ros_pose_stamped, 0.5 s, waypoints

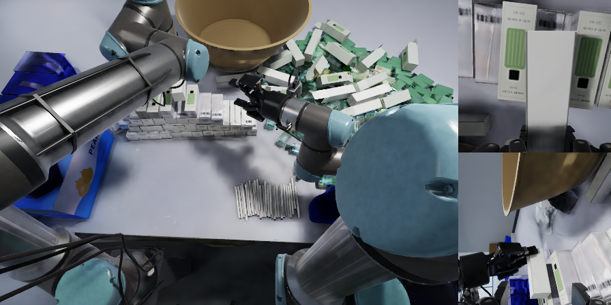R 504 4 246, 57 78 -27, -16 -21 -96, 68. L 635 198 194, 23 2 -97, -14 99 -1, 37. Camera 76 1 750, 42 3 -91, 3 -100 -2
right_pose: {position: {x: 0.5037, y: 0.0043, z: 0.2464}, orientation: {x: -0.756, y: 0.249, z: -0.185, w: 0.576}}
right_gripper: {position: 0.0677}
left_pose: {position: {x: 0.6347, y: 0.1983, z: 0.1938}, orientation: {x: -0.069, y: 0.991, z: 0.002, w: 0.118}}
left_gripper: {position: 0.0371}

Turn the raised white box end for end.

right_pose: {position: {x: 0.5148, y: 0.0377, z: 0.2742}, orientation: {x: -0.765, y: 0.219, z: -0.166, w: 0.583}}
right_gripper: {position: 0.0684}
left_pose: {position: {x: 0.6128, y: 0.1968, z: 0.2379}, orientation: {x: -0.298, y: 0.952, z: 0.002, w: 0.064}}
left_gripper: {position: 0.0000}
